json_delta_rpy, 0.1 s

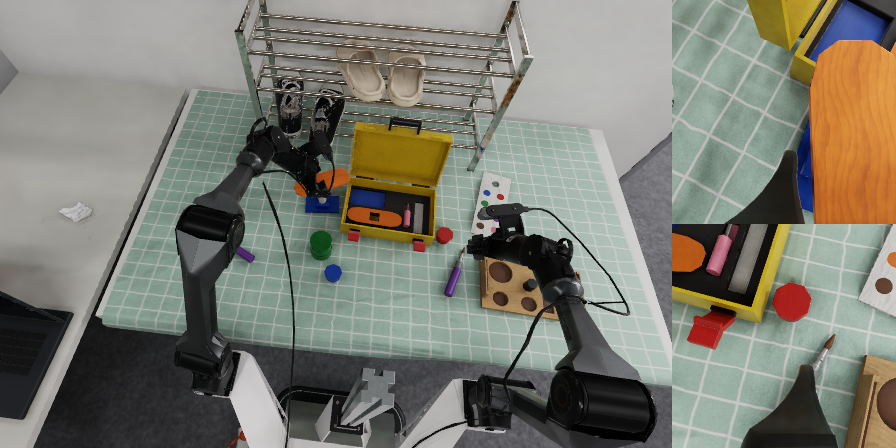R 318 -276 147, 52 12 -85, 24 -97 1, 56. L 466 124 116, 22 -48 -85, -90 -44 1, 75. Camera -117 40 910, 50 3 -87, 11 -99 3

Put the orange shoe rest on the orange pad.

{"left": {"position": {"x": -0.1, "y": -0.6, "z": -1.4}, "rotation": {"roll": 0.0, "pitch": 0.0, "yaw": 0.3}}}
